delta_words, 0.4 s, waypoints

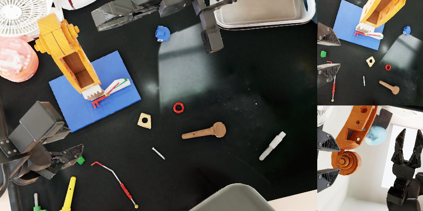R -104 594 263, -93 -1 -37, 8 -98 -18, 34. L -177 718 56, 35 90 26, 65 -4 -76, 38. Camera 928, 0 98 18, 100 0 0

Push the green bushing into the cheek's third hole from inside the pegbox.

R right 0 open 1 L left 33 down 152 near 37 tipnear 15 cw 4 tipleft 21 open 1
